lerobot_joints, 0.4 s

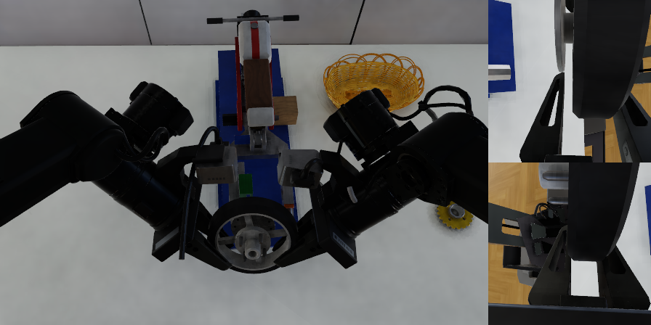R joints 36 107 -82 52 54 -34, 180 -33 156, -35 73 -59, 85 -1 -52, 22. L joints -36 109 -88 59 -51 36, 181 42 156, -38 -69 -62, -85 0 53, 37. Camera 37 12 684, 45 1 -89, 2 -100 0
{"right_j1.pos": 35.9, "right_j2.pos": 107.4, "right_j3.pos": -82.3, "right_j4.pos": 51.8, "right_j5.pos": 54.4, "right_j6.pos": -34.0, "right_grip.pos": 23, "left_j1.pos": -36.0, "left_j2.pos": 108.8, "left_j3.pos": -87.5, "left_j4.pos": 59.3, "left_j5.pos": -51.4, "left_j6.pos": 36.2, "left_grip.pos": 38}

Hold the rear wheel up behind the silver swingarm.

{"right_j1.pos": 35.9, "right_j2.pos": 107.4, "right_j3.pos": -82.3, "right_j4.pos": 51.8, "right_j5.pos": 54.4, "right_j6.pos": -34.0, "right_grip.pos": 0, "left_j1.pos": -38.0, "left_j2.pos": 108.5, "left_j3.pos": -84.1, "left_j4.pos": 54.2, "left_j5.pos": -50.9, "left_j6.pos": 33.4, "left_grip.pos": 39}
